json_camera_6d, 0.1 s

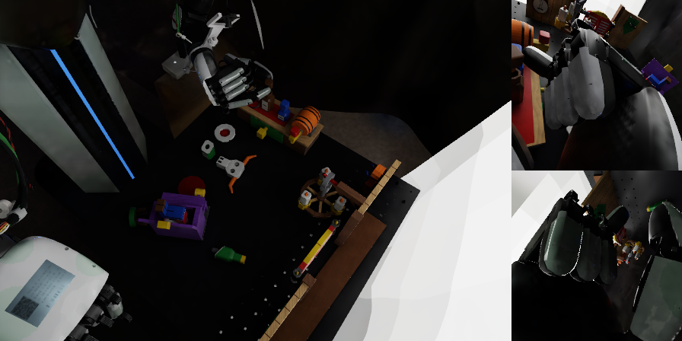R -199 157 426, 24 13 96, -82 -50 28, 23, tips 38 96 70, 40 48 74, 24 75 5, 40 72 -8, 55 71 -20. L 23 -176 715, 94 24 22, -12 88 -46, 14, tips 19 -92 79, 18 -51 80, 14 -73 18, 31 -74 7, 48 -74 -3. Camera 665, 0 -48 -88
{"right": {"position": [-0.199, 0.157, 0.426], "rotation": [-0.522, 0.853, 0.015, -0.817, -0.505, 0.278], "gripper": 0.023, "thumb": [0.038, 0.096, 0.070], "index": [0.040, 0.048, 0.074], "middle": [0.024, 0.075, 0.005], "ring": [0.040, 0.072, -0.008], "little": [0.055, 0.071, -0.020]}, "left": {"position": [0.023, -0.176, 0.715], "rotation": [0.307, -0.413, -0.857, -0.116, 0.878, -0.465], "gripper": 0.014, "thumb": [0.019, -0.092, 0.079], "index": [0.018, -0.051, 0.080], "middle": [0.014, -0.073, 0.018], "ring": [0.031, -0.074, 0.007], "little": [0.048, -0.074, -0.003]}}

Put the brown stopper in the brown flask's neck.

{"right": {"position": [-0.199, 0.157, 0.426], "rotation": [-0.522, 0.853, 0.016, -0.817, -0.505, 0.279], "gripper": 0.028, "thumb": [0.038, 0.096, 0.070], "index": [0.040, 0.048, 0.074], "middle": [0.024, 0.075, 0.005], "ring": [0.040, 0.072, -0.008], "little": [0.055, 0.071, -0.020]}, "left": {"position": [0.021, -0.175, 0.714], "rotation": [0.309, -0.415, -0.856, -0.117, 0.876, -0.468], "gripper": 0.000, "thumb": [0.019, -0.092, 0.079], "index": [0.018, -0.051, 0.080], "middle": [0.014, -0.073, 0.018], "ring": [0.031, -0.074, 0.007], "little": [0.048, -0.074, -0.003]}}
